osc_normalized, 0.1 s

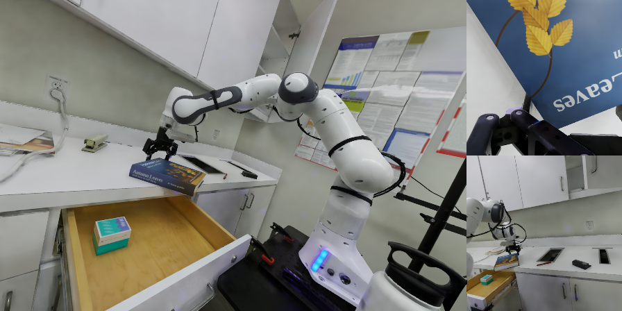R 693 259 27, 9 2 -100, -14 99 1, 88. Camera 23 623 250, 59 -80 -12, -74 -60 31

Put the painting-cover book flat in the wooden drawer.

[-0.022, 0.022, 0.000, -0.001, 0.000, 0.024, -0.99]
